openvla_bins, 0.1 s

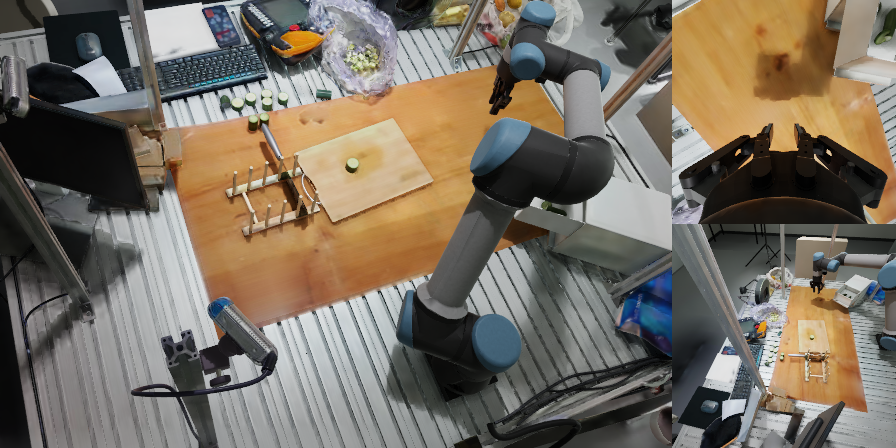R 433 -328 1560, -13 56 82, -12 81 -57, 34. Camera 1348, 16 -44 -88

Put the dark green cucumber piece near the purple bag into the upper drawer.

103 117 135 130 127 126 101
